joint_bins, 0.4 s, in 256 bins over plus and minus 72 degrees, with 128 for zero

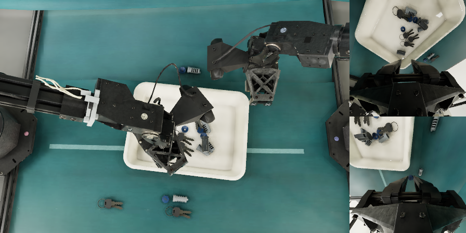R joints -22 0 31 1 60 -22, 121 -177 91, 0 -2 -100, 100 -2 0, 17. L joints -5 17 5 0 69 -43, -37 50 98, 0 2 -100, -79 -61 -1, 32. Camera -179 -3 797, 29 2 -96, 2 -100 -2

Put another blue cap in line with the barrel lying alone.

113 124 138 128 123 119 46 138 144 106 128 134 112 138
